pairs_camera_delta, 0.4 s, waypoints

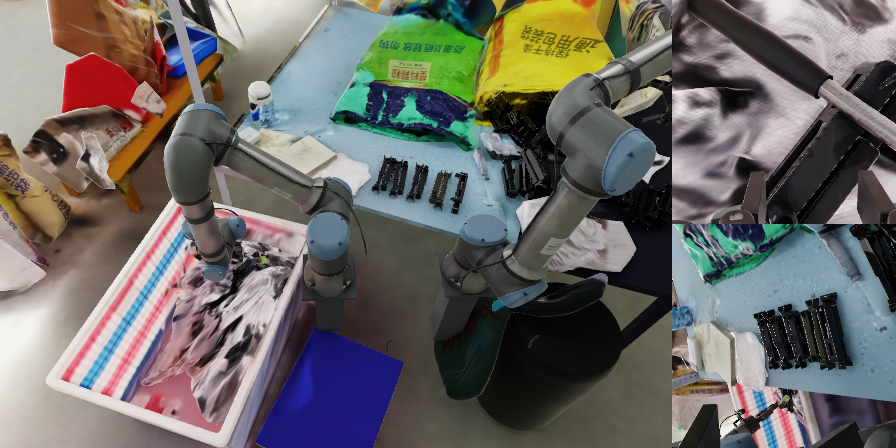R 774 -305 1199, -65 12 75, 52 79 32, 88. L -380 135 1750, 25 41 88, 97 -10 -23, 46. Camera 1968, 0 -62 -79

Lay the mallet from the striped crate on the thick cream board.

R: position x=+0 y=+0 z=+0 | L: position x=+6 y=-24 z=+20 rotation rx=-10.0 ry=-16.4 rz=-22.2 grip=+1
